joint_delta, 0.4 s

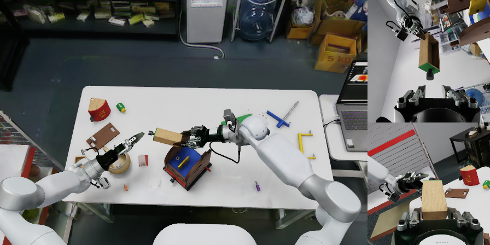R joints 5 51 -49 74 69 -22 -50, 537 48 251, 1 93 -37, 91 -16 -39, 48. L joints 159 38 -65 -77 20 1 -76, 555 187 254, 59 -79 18, 34 3 -94, 33. Camera 48 -13 1338, 46 3 -89, 3 -100 -2

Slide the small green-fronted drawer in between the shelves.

R510526497441504494462457 L500500500500500500500501
